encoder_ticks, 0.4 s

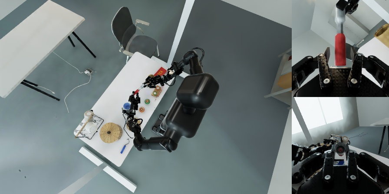R joints 63 -49 -20 99 89 46 -13, 379 -85 315, 56 83 -1, 81 -55 -23, 27. L joints -36 14 -24 -56 10 -45 -21, 421 1 254, 45 -88 15, -47 -38 -80, 53. Camera 147 261 1297, 16 -25 -95, -85 -53 0
2769,1496,1822,3171,3060,2567,1899,27,1639,2205,1778,1411,2163,1533,1806,53

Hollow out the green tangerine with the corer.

2769,1495,1822,3171,3059,2568,1899,10,1634,2200,1779,1416,2158,1533,1811,6
